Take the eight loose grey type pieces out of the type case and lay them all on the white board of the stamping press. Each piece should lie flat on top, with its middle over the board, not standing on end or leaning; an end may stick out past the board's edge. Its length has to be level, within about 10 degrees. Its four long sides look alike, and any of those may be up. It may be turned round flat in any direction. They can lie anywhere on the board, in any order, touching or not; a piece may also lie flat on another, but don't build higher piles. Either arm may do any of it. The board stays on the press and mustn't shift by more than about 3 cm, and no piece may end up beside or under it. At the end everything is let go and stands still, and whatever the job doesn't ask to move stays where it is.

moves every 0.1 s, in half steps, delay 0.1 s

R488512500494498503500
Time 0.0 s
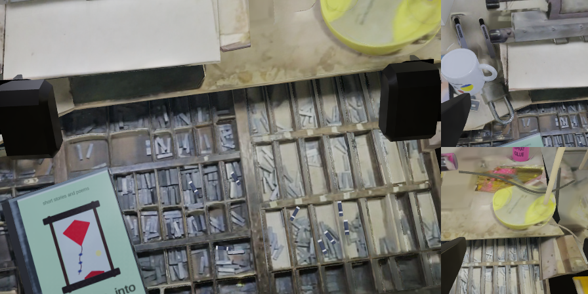C571 R554631317495565576600499507086 L441632309497563577600499505086

R455540496479496507500
R415574486461494510500
R389600469445492508500
R378610449438494503500
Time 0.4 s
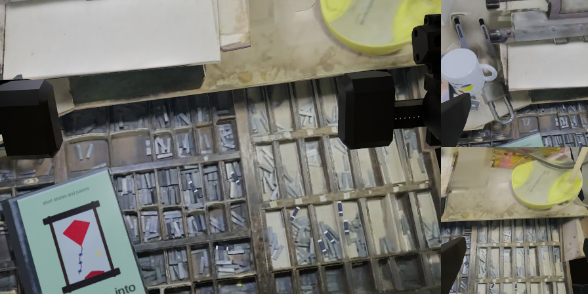C571 R542641314489578562599505510086 L441632309497563577600499505086

R385606430439496495500
R402590421445496486500
R431568429459498482500
R459540453476498487500
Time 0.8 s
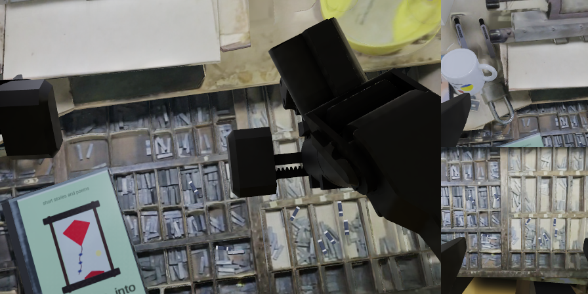C571 R522658302492595529599505511086 L441632309497563577600499505086

R485516480491500495500
R497502496
hold
hold
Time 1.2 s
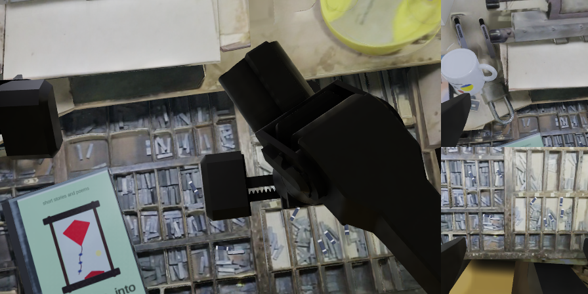C571 R517663295497598519599501511086 L441632309497563577600499505086

hold
R500500502500500500460
R500500500500500500460
R498498500500500500460
R500500500500500500461
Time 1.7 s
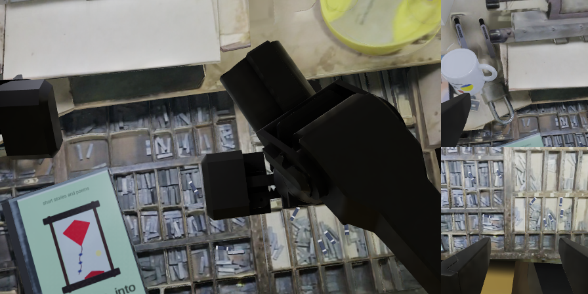C571 R517663295497598519599500511039 L441632309497563577600499505086

R500500502500500500483
R500502500500500500494
R500500500500500500506
hold
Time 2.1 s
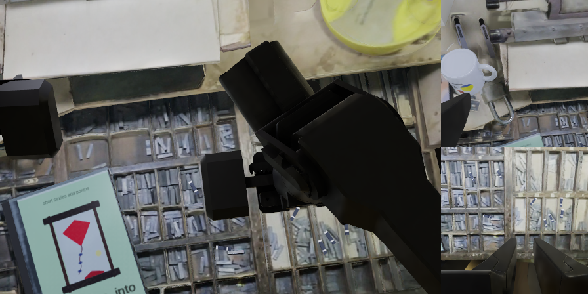C571 R517663295497598519599501511012 L441632309497563577600499505086

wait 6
R500506502
R501522510500496498500
R505544518500490498500
R511568523500484498500
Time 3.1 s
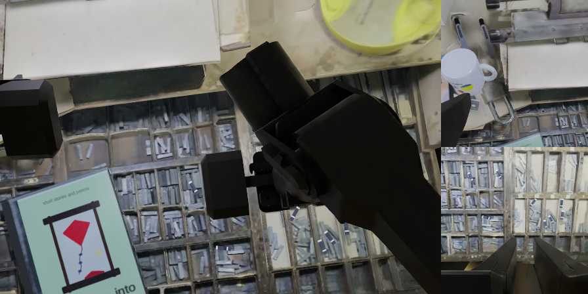C571 R518666297498598519599500513012 L441632309497563577600499505086

R518586524502482498500
R523600523501478496500
R533608518501476496500
R540610508503474495500
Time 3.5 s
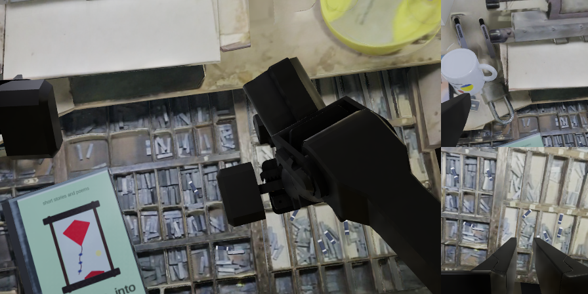C571 R522683301497598520597498526012 L441632309497563577600499505086

R542610498503474495500
R545606488503474495500
R548596479503476495500
R545584473503478495500
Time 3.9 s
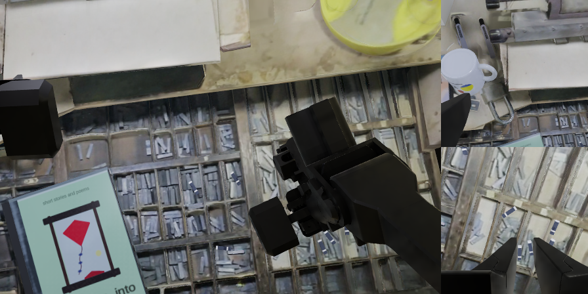C571 R531705300495598521590495543012 L441632309497563577600499505086

R540570470503480495500
R534554469501484496500
R525538474502488498500
R514522484502492498500
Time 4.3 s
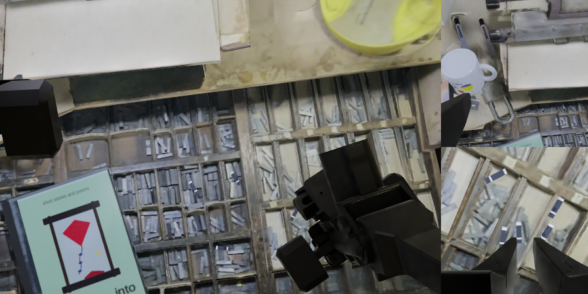C571 R539717294494597522584492554012 L441632309497563577600499505086

R507510493
hold
hold
hold
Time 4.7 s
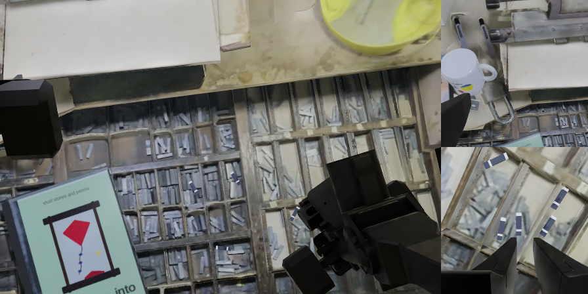C571 R540719292494597523582492556012 L441632309497563577600499505086

hold
R495510505
R490518512
R488520518
R490518516500498502500
R490518516
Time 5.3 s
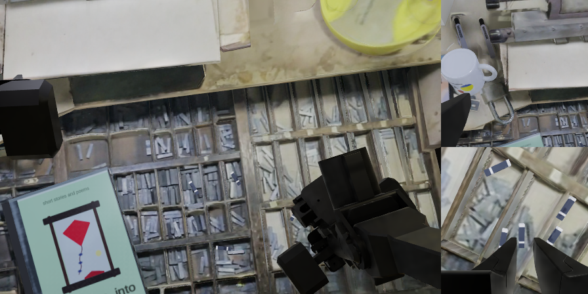C571 R539722294494597522582492557012 L441632309497563577600499505086

R493512511
R497512507
R498514502
R498512502
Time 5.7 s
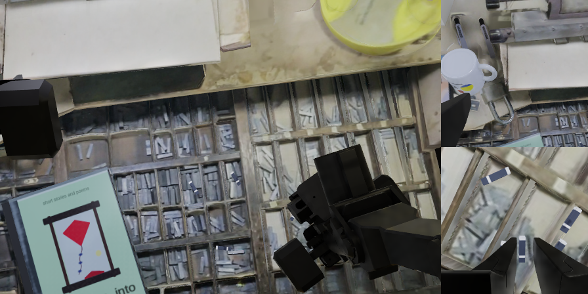C571 R538725296493597522582493557012 L441632309497563577600499505086

R500510502
R500510500
R500510500
R500506502
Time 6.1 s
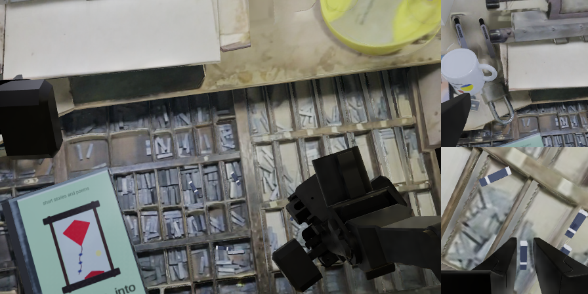C571 R538728296493597522582492557012 L441632309497563577600499505086

hold
hold
R500500500500500500488
R500500502500500500488
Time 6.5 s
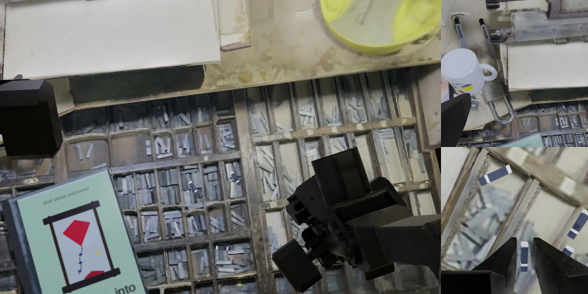C571 R538728296493597522582492557007 L441632309497563577600499505086

hold
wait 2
R500492498
R499484496
R502476498
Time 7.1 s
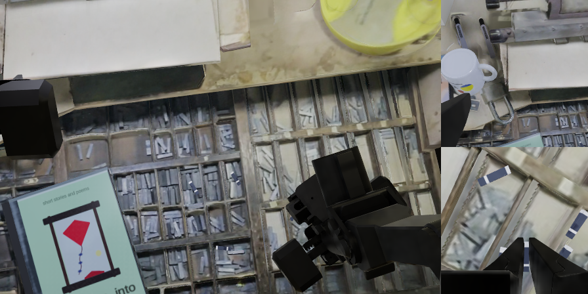C571 R538727296493597522582493557003 L441632309497563577600499505086

R501472496
R500472498
R500484500
R500494500
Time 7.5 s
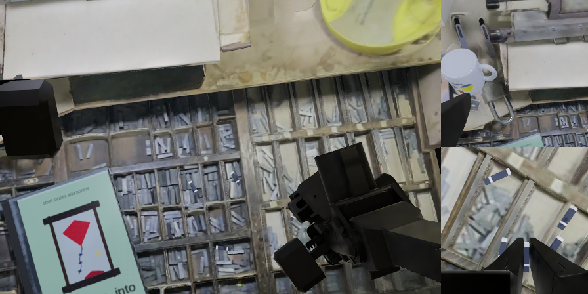C571 R538723296494597522582493557003 L441632309497563577600499505086

hold
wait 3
R497496507
R487486522502502502497
R474468542507502503497
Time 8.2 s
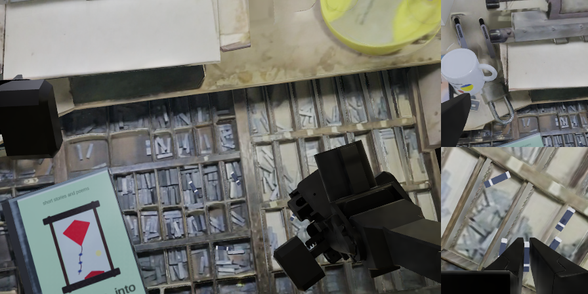C571 R537721297493597522582493557003 L441632309497563577600499505086

R460450560509504505497
R448432572509504507497
R438416576509504509497
R432402574512504510497
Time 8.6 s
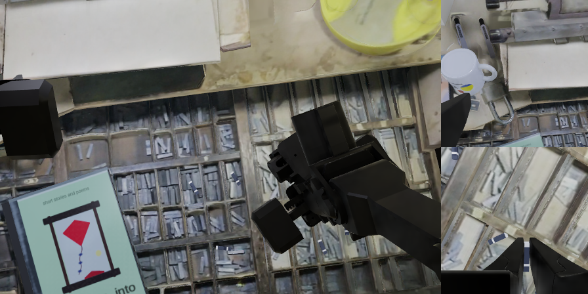C571 R528711309490596528583493555003 L441632309497563577600499505086

R427390569512506512497
R428380559510506513497
R432374546510504513497
R436376535510504513497
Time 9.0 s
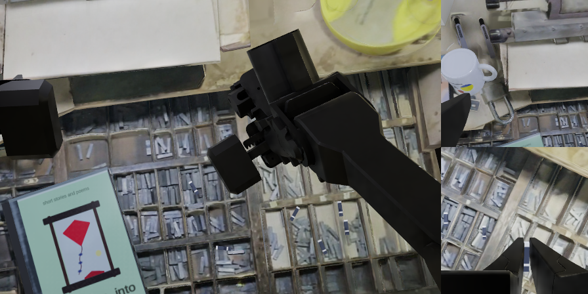C571 R513690323484592535585495552003 L441632309497563577600499505086

R443382522510504513497
R451394511508504511497
R464412503505504509497
R476432501503502508497
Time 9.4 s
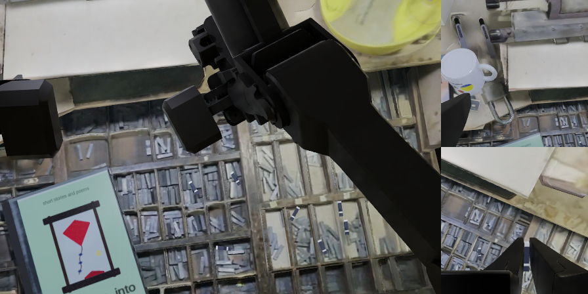C571 R502668327477588541587499550003 L441632309497563577600499505086

R486460500
R494484499
hold
hold
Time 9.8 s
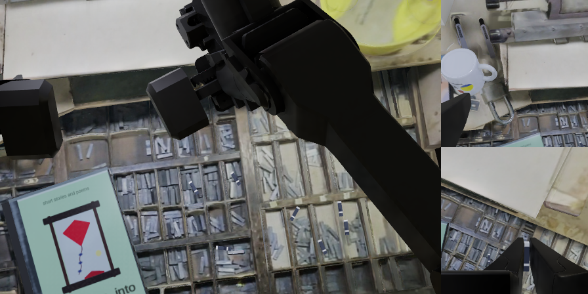C571 R499661328476587542587500549003 L441632309497563577600499505086

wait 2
R495502511
R493502523
R490500530
R490500528
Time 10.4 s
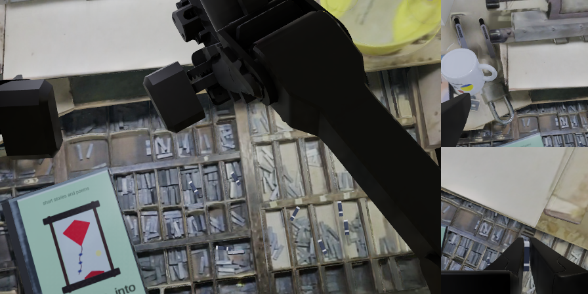C571 R498661331476588542587501549003 L441632309497563577600499505086

R490500528
R490498528
R491498521
R491500521
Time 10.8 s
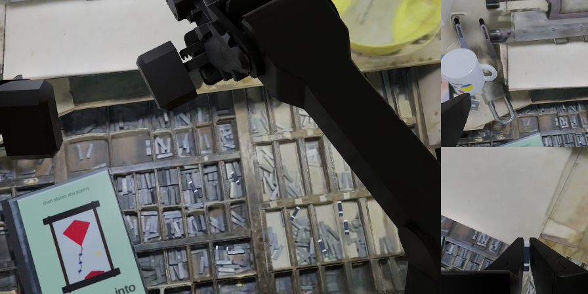C571 R496662335476588542587501548003 L441632309497563577600499505086

R492500525
R488500528
R490498530
R490498530
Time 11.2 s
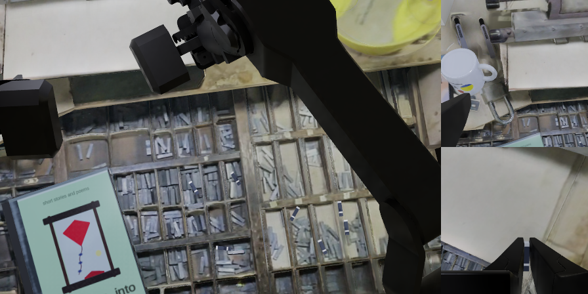C571 R494662341476588542587501548003 L441632309497563577600499505086

R490496528
R493500521
R496506517
R498512514
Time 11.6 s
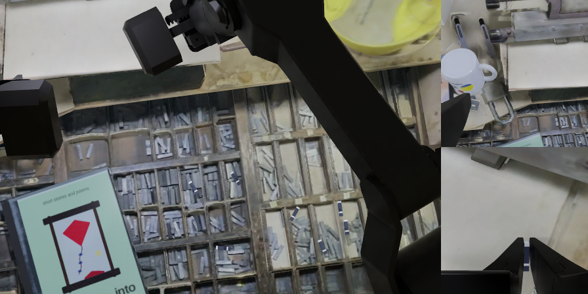C571 R492662346476588542587501548003 L441632309497563577600499505086

R499510508
R499506504
R500502500
hold
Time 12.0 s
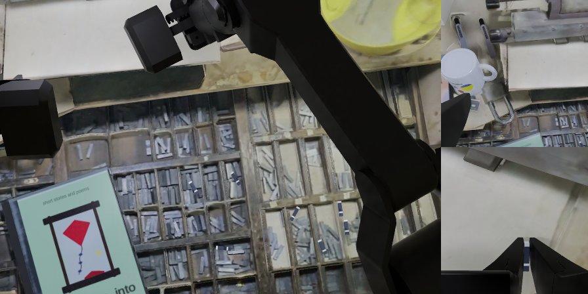C571 R492664347476588542587501548003 L441632309497563577600499505086

R500500500502500500514
R500500500502500500507
R500500500500500500506
R500500500500500500495
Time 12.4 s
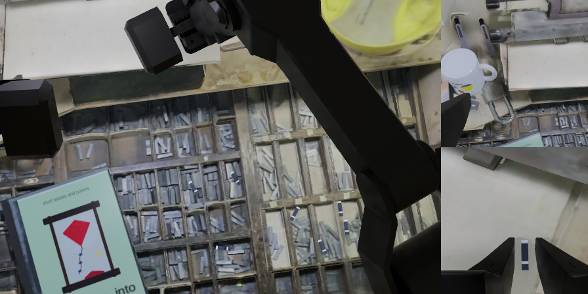C571 R492665347476588542587501548015 L441632309497563577600499505086

hold
hold
hold
hold
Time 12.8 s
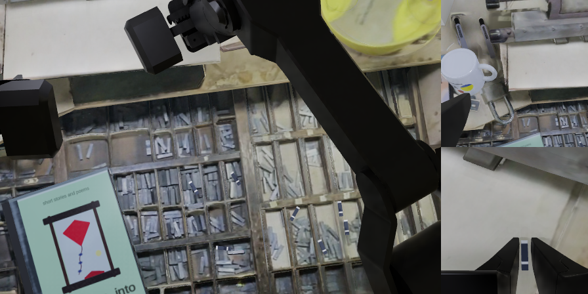C571 R492665347476588542587501548009 L441632309497563577600499505086

R500488498
R499480496
R504480485
R509488477
R510492472
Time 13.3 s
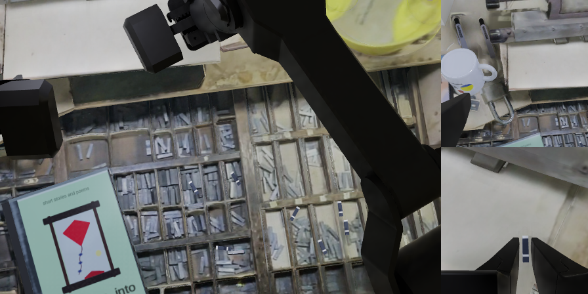C571 R493661345476587542587501549009 L441632309497563577600499505086

R508490475
R508490475
R508492475
R509492479
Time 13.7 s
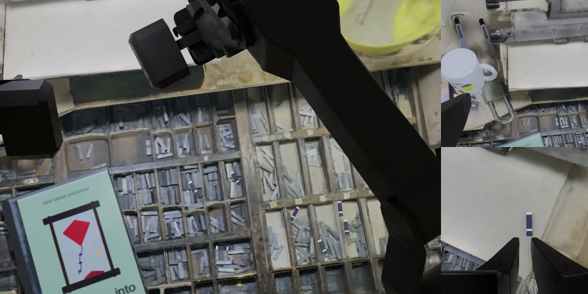C571 R495659340476587542587501549009 L441632309497563577600499505086

R506494487
R506492485500500500521
R507488479500500500521
R507484477500502500510
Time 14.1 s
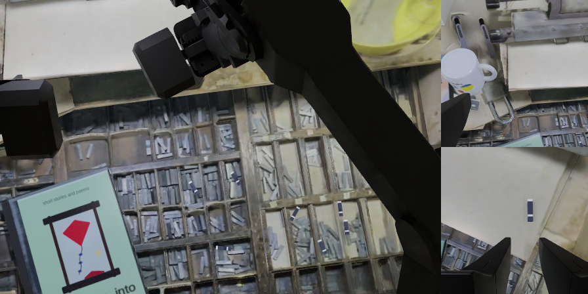C571 R496657337476587542587501549026 L441632309497563577600499505086

R509484477
R511484476
R511482476
R507486481
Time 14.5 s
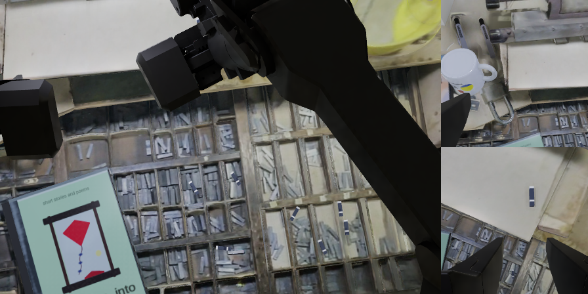C571 R498654332476587542587500549031 L441632309497563577600499505086

R503496490
hold
hold
hold
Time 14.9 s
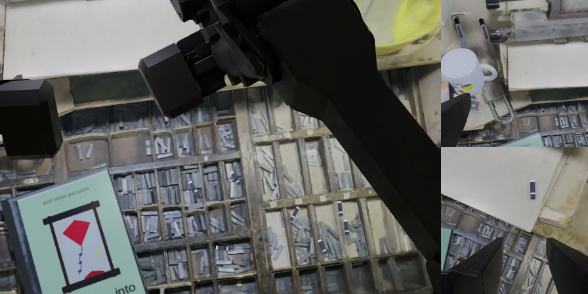C571 R498653330476587542587500549031 L441632309497563577600499505086

hold
R502504500500498500500
R506514501499494496500
R508532501499488490500
R514548500500482486500
R520566497499476480500
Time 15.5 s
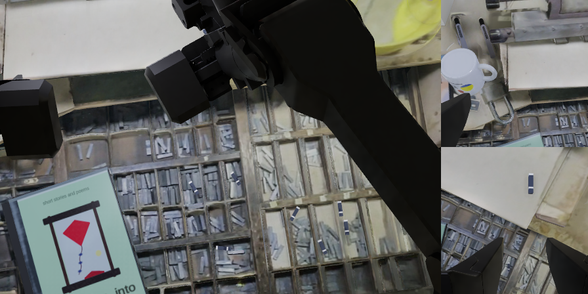C571 R500655330477588542586498551031 L441632309497563577600499505086

R527578494499470476500
R531584490499466476500
R536594483496462474500
R541600476496458472500
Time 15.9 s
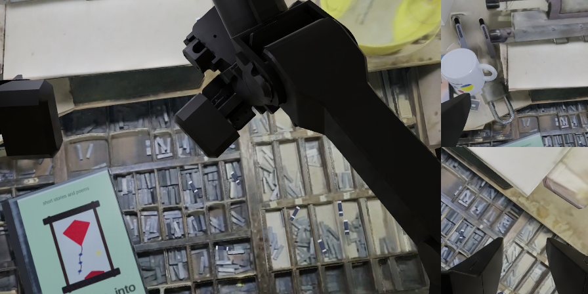C571 R506672328483592535570486570031 L441632309497563577600499505086

R546602467496456472500
R551604458494454475500
R553602450492454475500
R555598444491454477500
